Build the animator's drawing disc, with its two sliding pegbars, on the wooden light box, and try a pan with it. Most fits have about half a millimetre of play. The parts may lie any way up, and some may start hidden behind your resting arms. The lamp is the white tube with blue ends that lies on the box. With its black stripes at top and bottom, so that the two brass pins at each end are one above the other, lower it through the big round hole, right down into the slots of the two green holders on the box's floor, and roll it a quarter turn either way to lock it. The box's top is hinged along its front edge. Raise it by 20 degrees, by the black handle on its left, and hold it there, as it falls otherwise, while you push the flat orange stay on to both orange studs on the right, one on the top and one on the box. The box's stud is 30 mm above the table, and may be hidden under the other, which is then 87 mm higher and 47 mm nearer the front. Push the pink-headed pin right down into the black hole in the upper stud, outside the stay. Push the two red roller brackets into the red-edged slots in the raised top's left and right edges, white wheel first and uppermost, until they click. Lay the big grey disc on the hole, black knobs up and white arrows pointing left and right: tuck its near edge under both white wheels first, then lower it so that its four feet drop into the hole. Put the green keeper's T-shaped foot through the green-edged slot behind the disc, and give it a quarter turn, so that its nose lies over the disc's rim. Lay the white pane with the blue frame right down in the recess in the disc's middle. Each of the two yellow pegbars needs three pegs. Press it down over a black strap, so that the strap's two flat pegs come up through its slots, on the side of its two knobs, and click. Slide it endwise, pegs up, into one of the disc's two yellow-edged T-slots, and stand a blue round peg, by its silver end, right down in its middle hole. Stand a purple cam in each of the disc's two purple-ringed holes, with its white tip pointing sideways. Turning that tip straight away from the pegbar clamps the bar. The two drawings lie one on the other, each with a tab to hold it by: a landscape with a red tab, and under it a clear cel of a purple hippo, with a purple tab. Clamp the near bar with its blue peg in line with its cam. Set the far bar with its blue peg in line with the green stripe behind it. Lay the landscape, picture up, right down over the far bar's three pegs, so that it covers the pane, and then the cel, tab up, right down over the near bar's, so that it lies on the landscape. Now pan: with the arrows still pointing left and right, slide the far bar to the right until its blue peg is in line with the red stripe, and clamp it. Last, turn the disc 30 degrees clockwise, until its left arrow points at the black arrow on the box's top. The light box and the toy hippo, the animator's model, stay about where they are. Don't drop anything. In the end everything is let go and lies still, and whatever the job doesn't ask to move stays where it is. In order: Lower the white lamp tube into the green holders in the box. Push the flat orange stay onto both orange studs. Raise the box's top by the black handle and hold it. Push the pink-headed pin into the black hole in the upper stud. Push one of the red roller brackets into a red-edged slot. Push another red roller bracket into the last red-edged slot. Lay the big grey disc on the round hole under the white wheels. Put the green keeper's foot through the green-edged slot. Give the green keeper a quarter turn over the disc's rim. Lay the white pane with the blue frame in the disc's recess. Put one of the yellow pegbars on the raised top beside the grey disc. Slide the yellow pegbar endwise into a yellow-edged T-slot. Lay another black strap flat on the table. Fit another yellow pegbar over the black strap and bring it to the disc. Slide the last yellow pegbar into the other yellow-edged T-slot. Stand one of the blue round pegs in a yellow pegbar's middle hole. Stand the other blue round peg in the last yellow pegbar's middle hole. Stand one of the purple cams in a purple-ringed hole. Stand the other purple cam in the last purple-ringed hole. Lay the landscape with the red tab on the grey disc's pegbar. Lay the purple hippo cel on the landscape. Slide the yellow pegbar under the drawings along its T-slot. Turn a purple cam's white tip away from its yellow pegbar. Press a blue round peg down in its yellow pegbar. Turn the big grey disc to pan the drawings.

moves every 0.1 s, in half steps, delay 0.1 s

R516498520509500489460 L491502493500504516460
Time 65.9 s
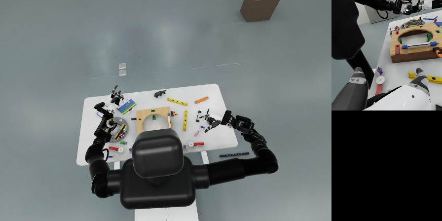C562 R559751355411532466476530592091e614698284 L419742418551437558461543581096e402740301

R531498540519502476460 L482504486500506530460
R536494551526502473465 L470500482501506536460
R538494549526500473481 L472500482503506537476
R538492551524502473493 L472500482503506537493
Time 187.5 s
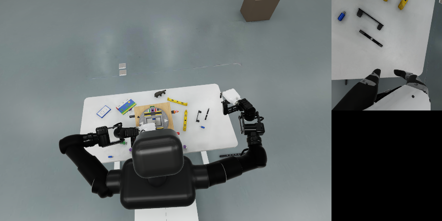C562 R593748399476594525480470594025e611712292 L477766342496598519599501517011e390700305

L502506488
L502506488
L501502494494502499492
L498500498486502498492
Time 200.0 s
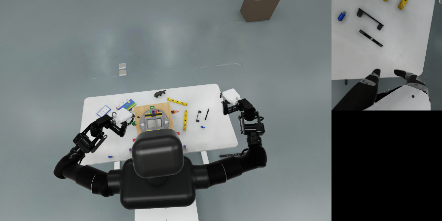C562 R593748399476594525480470594026e611712292 L450748357527596502555483582007e379721284

L544468534521526521497e519458559
L544472534520524521497e519450553
L538472537521524525497
L542474536521526523497
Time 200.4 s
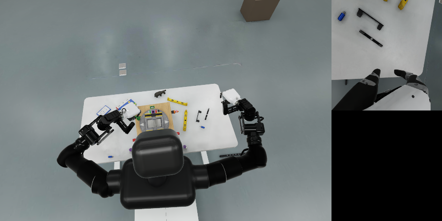C562 R593748399476594525480470594026e611712292 L458743364512599513571483568007e384714295

L544476534520526521497
L542482534519524523497
L542484534521524523497
L544488532519524523497e532454534
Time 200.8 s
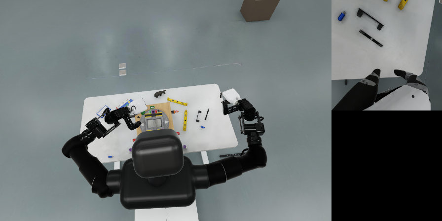C562 R593748399476594525480470594026e611712292 L466740371498596526585487552007e390708305

L542492532519524523497e534448533
L540492535521524525497
L540498533519524525497
L539508529518524520497
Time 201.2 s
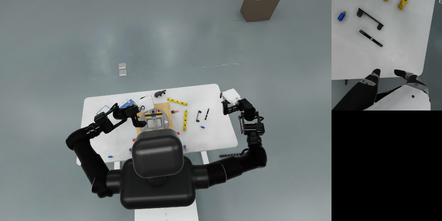C562 R593748399476594525480470594026e611712292 L474739378487590541594497535007e397700311

L533514524514520516497e532466518
L526516519510514513497e528462514
L510502513507506509497
L503508508
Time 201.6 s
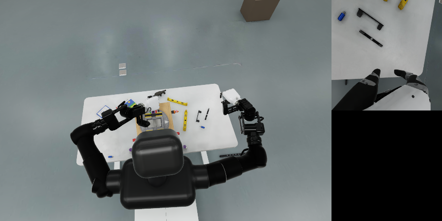C562 R593748399476594525480470594026e611712292 L480742382484584551597505523007e403695315

L499514508
L499518506e506482499
L499516506e506474499
L497510510
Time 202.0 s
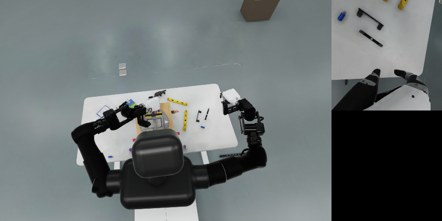C562 R593748399476594525480470594026e611712292 L480745383483584551597505523007e404694315

L497510508
L499512506
L498510504e508478499
L500504502e506476497
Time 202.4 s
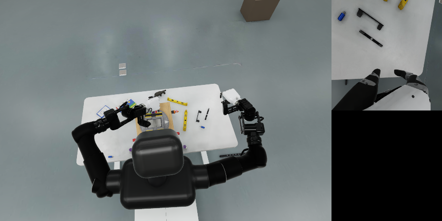C562 R593748399476594525480470594026e611712292 L480748384483584551597505523007e405692316

L498494504
hold
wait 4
L498504504
L497510506
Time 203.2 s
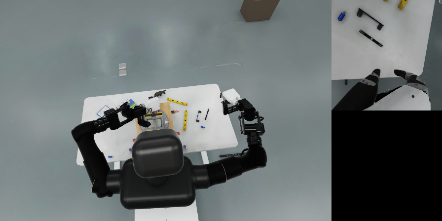C562 R593748399476594525480470594026e611712292 L480748384483584552597505523007e406690315

L497514506e508486501
L499516504e510484501
L501510506
L501514504
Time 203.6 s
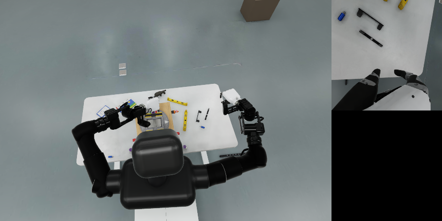C562 R593748399476594525480470594026e611712292 L479750385483584552597505523007e407688316

L499516504
L498516504
L498512504e508490501
L500508502e508486501
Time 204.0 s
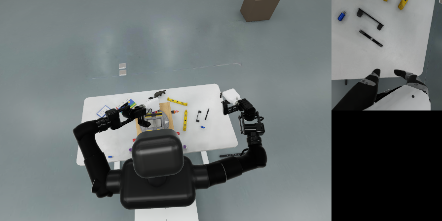C562 R593748399476594525480470594026e611712292 L479752386484584552597505523007e407689316

L500504502
L498506502
L498506500
L500500500
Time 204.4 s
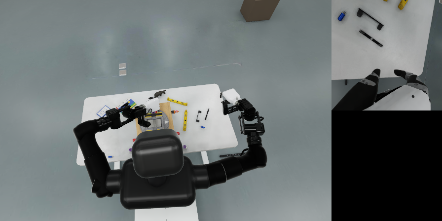C562 R593748399476594525480470594026e611712292 L479753386483584552597505523007e408688316

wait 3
L500502500499510504497
L500502500499520506497
L498502500499524508497
L498502500499524508497
L500502500499522510497e516482502
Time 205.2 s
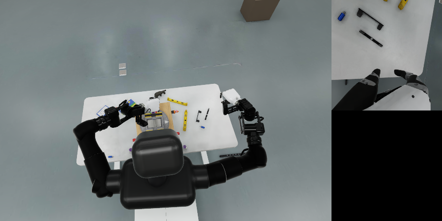C562 R593748399476594525480470594026e611712292 L479753386487584553599510509007e409687316

L500502502499522510497e520480503
L500502502499524510497
L498502502499524508497
L498502500499524508497
